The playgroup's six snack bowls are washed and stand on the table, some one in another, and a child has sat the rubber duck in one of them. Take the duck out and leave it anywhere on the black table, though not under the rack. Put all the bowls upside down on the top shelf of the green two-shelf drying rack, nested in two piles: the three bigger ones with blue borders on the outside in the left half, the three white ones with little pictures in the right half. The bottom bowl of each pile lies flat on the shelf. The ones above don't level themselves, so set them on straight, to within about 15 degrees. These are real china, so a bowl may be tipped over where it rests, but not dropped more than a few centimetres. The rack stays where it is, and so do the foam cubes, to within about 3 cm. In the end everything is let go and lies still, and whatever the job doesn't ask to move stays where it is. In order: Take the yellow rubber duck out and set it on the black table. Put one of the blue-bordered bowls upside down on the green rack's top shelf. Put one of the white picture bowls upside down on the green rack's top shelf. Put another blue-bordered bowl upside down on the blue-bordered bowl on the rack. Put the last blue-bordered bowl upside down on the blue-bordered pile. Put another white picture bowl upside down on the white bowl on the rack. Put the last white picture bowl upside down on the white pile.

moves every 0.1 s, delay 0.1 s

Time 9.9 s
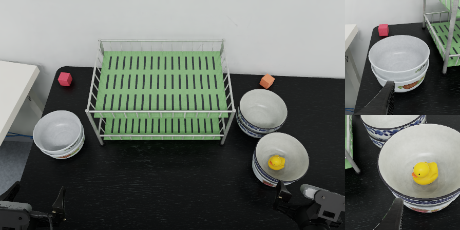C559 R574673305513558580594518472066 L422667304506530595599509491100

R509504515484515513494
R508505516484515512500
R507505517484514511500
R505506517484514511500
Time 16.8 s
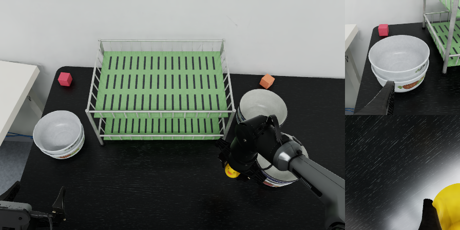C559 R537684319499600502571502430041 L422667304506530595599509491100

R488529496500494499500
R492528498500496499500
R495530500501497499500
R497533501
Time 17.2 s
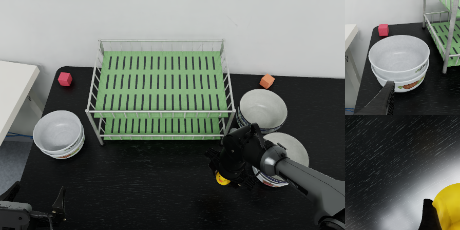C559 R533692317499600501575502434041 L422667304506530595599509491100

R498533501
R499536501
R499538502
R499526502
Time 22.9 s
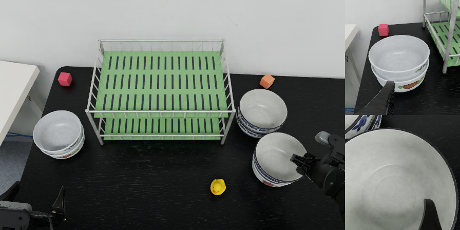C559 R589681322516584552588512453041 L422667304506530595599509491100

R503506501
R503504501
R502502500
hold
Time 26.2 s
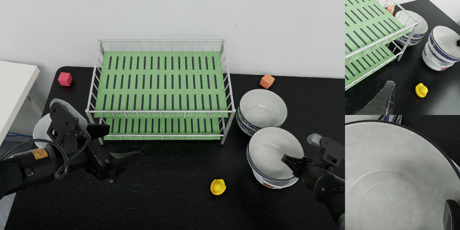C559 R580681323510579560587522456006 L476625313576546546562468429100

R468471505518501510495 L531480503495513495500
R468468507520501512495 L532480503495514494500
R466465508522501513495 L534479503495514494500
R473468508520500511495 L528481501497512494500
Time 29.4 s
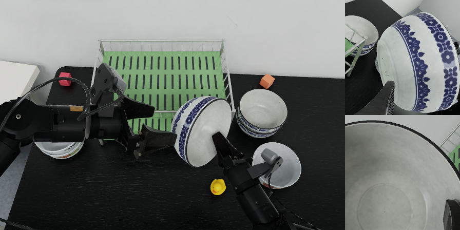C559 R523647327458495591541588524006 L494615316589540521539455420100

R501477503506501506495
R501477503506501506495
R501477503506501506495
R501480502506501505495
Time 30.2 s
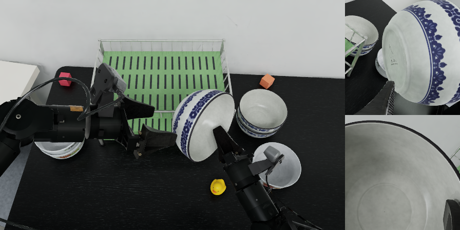C559 R522641328460488591537589528006 L494615316589540521539455420100

hold
hold
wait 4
L504502501499501500500
L508504502
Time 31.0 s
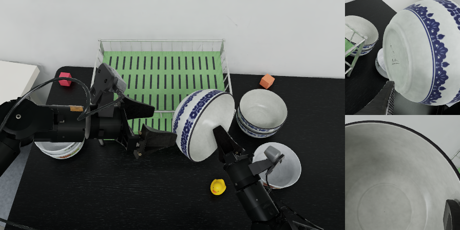C559 R523641328459487590537589529006 L494615316589540521539455420100

L513507503498502500500
L515508504498501499500
L515507507498500499500
L510504507
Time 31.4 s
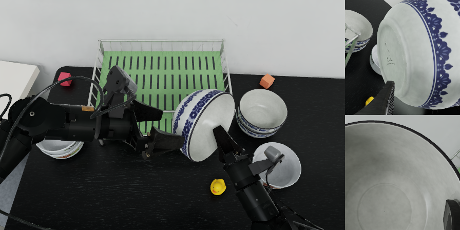C559 R523641328459487590537589529006 L498618316590541516537452420100

L508503506
L507502506
L508502506
L508502506
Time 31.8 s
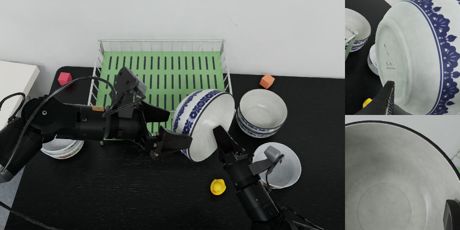C559 R523641328459487590537589529006 L501620316590541515536451421100

L506501505
L505501505
L505500505
L504500505
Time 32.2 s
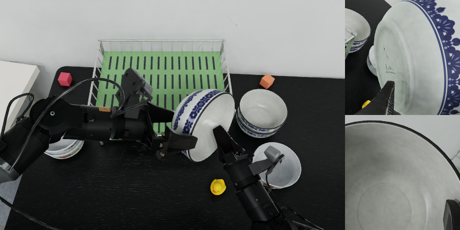C559 R523641328459487590537589529006 L503621317590541516536451421100

L502499505
L500499504
L500499504
L500499504501499499460
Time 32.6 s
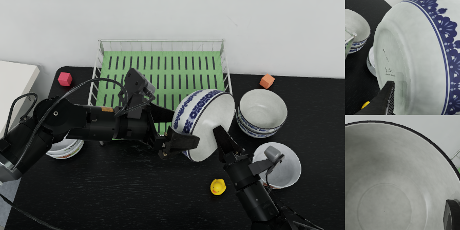C559 R523641328459487590537589529006 L504621317590541516536451421100

L500499504501499499460
L500499503501500499465
L500499501500500500469
R499502500 L500499501500500500469
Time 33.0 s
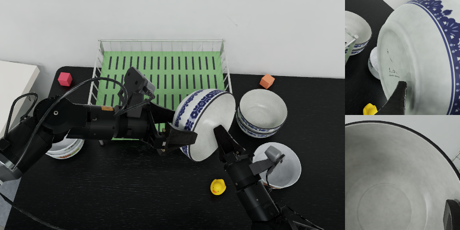C559 R523640328460487591536588529006 L504621318590541516537452420082

R499502499 L500499501500500500469
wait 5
R499501500499500500520
R499501500499500500520
R499502500499500499513
R500504501 L499496498
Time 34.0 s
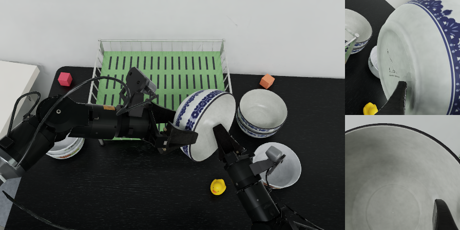C559 R523640327460485590535589530024 L504622318590542516537451421082

R500504501 L499496498
R500504501 L499496498
R504503495498500500516 L499496498
R509501490498500501516 L499495498
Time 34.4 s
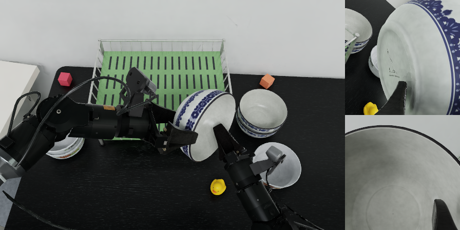C559 R523639327460485591535589530032 L504622318589542516537451421082

R518503481495500503508 L498496502504500500490
R525509475492499504500 L496497506506500502490
R526521482489501499500 L491500515512501507490
R524530492487503494500 L486502523517501511490
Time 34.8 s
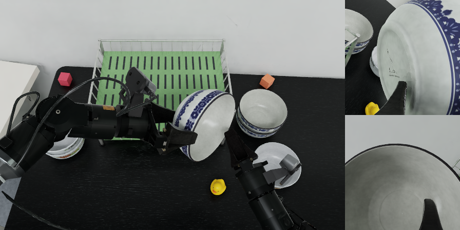C559 R530638321461487591529592526040 L503622319589543517537455419082

R522536501486505489500 L483505530520502515490
R522538505486506486500 L481508533521502517490
R522538505485506485500 L480511534520502518490
R522538504485506484500 L479511535520502518490
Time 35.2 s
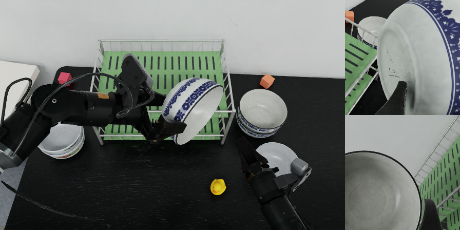C559 R537646321466502594539591512040 L498623327582551524540477411082

R521537504485505484500 L479510536520502518490
R522534504486505485500 L479509537520502518490
R523531504486505486500 L479510537520502518490
R522529504486505486500 L478511538520502518490
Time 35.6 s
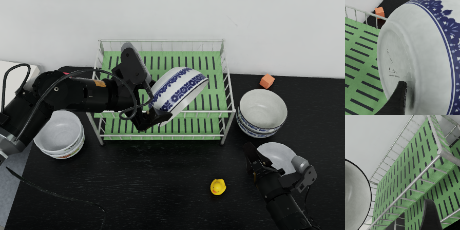C559 R545658323475524594554584493040 L490627339571562534538507408082

R523528504486505486500 L478511539520502519490
R524528503486504485500 L478511541521502519490
R526528502485504486500 L478511542521501519490
R527530502484504486500 L478511543521501519490
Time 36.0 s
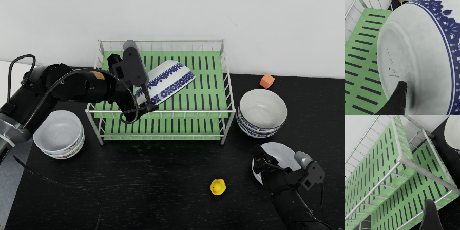C559 R553665324486539591564573479040 L484633349559568543529532410082

R528530501483504486500 L477511543521501519490
R529530500483503486500 L477511544521502519490
R531529499483503486500 L476510544521502519490
R532529498483502486500 L476510544521502519490
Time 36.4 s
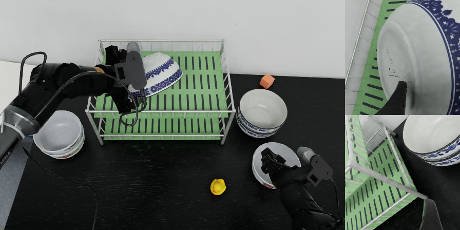C559 R563672324497555584572559464040 L477639360547570554516553417082

R533530497482502487500 L476510545521502520490
R534530497482502487500 L475510545521502520490
R523522497487501491500 L482506533516501514490
R524523497487500492500 L482505532516502513490
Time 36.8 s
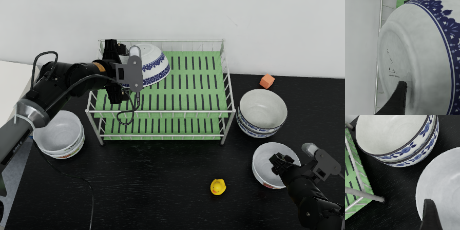C559 R573680324507568573578542453040 L470644372535568564501568427082

R527525497486500492500 L482505532516502514490
R524522497488500493500 L485504529514502512490
R521521497489500494500 L487504526512502510490
R518519497490500496500 L491504522510502508490
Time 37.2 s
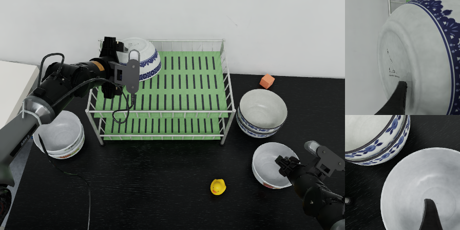C559 R580685324513574566581531450040 L466647378529565570490575434082

R517519496490501497500 L493503520510502507490
R515517496491500497500 L494502518509501506490
R512515496492500498500 L494500516509501505490
R509512496494500498500 L495498514508500503490
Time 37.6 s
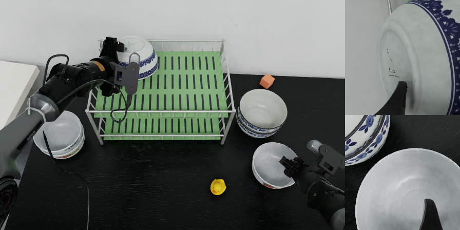C559 R585689324516578560581524447040 L464650383526564572483577438082

R508512496494500499500 L497498512507500502490
R508512496494500499500 L498499511506500501490
R508512496494500499500 L499501511505500501490
R508512495494500499500 L499502511505500500490
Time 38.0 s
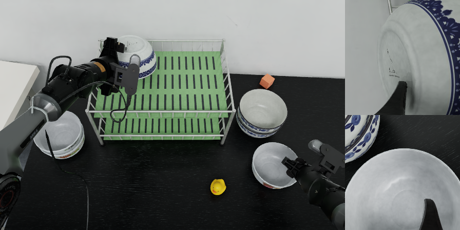C559 R587691324517580557582520446040 L463652385525563574481578440082

R507511495495500499500 L499501511505500500490
R504509496496500500500 L498497509506500500490
R502507496497500500500 L499494508506500500490
R502506497 L499493507505500499490
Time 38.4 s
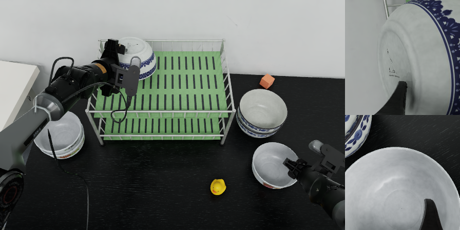C559 R588692323518581555583518447040 L463654386525563574480578441082

R502506497 L499492507505500499490
R502506496497501501500 L499493507505500499490
R501504497 L500494505504499499490
R500503498 L500496503
